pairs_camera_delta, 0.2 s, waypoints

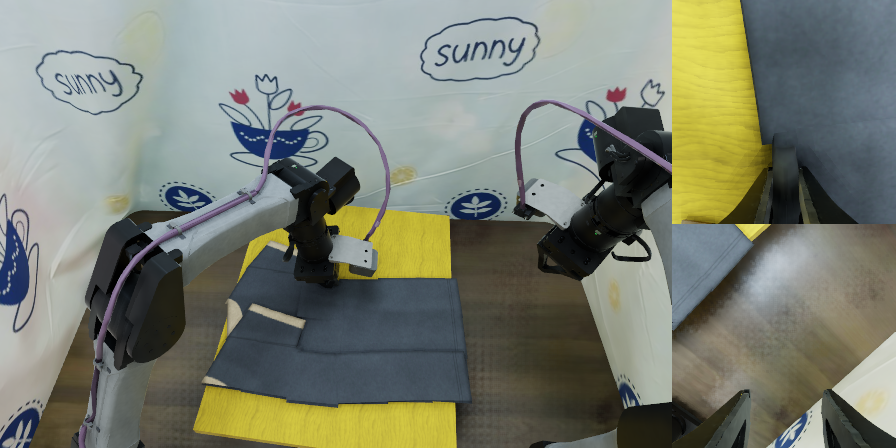R 312 47 633, -7 42 90, 72 -60 34, 36. L -14 99 789, 20 64 74, -10 77 -64, 11. Camera 807, 0 -60 -80

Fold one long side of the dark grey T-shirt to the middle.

R: position x=+0 y=+0 z=+0 grip=+1 | L: position x=+5 y=-14 z=-67 rotation rx=+7.8 ry=+2.7 rz=-2.1 grip=-11
